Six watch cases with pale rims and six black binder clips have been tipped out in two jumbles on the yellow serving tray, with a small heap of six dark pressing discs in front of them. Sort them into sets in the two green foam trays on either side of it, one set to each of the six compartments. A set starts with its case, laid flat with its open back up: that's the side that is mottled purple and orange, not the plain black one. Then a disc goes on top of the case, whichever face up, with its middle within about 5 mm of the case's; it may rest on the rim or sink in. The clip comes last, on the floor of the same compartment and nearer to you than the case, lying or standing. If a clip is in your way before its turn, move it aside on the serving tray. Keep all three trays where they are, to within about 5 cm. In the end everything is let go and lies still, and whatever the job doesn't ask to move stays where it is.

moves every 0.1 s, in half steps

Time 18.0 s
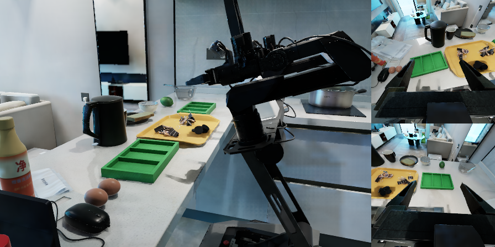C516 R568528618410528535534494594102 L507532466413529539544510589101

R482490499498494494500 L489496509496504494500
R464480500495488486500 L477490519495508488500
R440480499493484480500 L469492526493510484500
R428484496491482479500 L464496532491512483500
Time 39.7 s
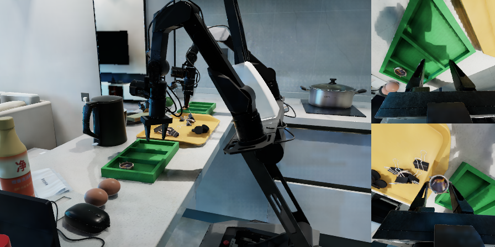C516 R500584608488599489488509599045 L475586481492600504587505550052

R518500577497492512490 L544498572496506496500
R516502573497492512490 L542498574496506496500
R518504575497492512490 L542500574496506496500
R511504549500496506490 L528502546498506498500
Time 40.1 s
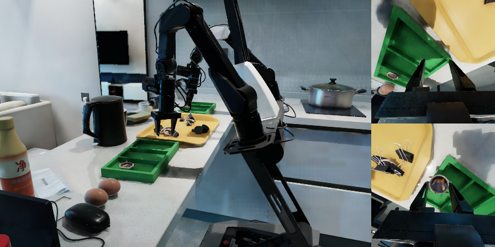C516 R503584621482597487480510598045 L482585494494600502588505547052

R511504549500498506490 L528502544498504498500
R511504555497490510490 L533500554494500498500
R518506573497492512490 L542500572494506496500
R513504551500498508490 L527500548498506498500
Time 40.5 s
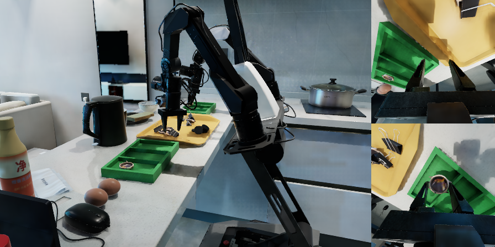C516 R506585631477596484473509596045 L488585503495600499588505547052

R513504549500496506490 L528500546498504498500
R513504555499490510490 L533500554496502498500
R518506573499492512490 L542502572496506496500
R513506551500496506490 L528502546
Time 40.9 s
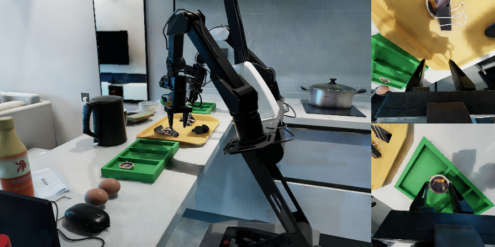C516 R508585640471594482466508594045 L493585513497600497589504546052

R513508549500496506490 L528502546496504498500
R513508555497492510490 L533500552494500498500
R520508573499494510490 L542502570496504498500
R515508551500498506490 L528502546
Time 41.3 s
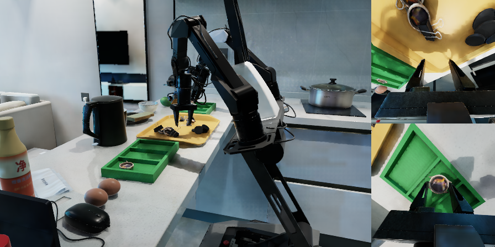C516 R511586650467592480461506592045 L499585523498600494589504545052

R514506545500496506490 L528502546498504498500
R513504551499490510490 L533500554494502498500
R519506565499494510490 L542502568494504498500
R516508545 L530504546
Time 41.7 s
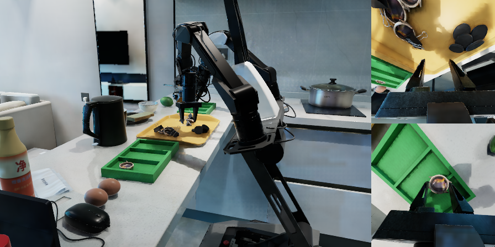C516 R513586659462590478455503589045 L504585533499600491590504544052

R512506537500498504490 L524502537
R508504534500494506490 L524500535498502498500
R512504539500496506490 L526500541
R512504535498498504490 L524502533496502498500
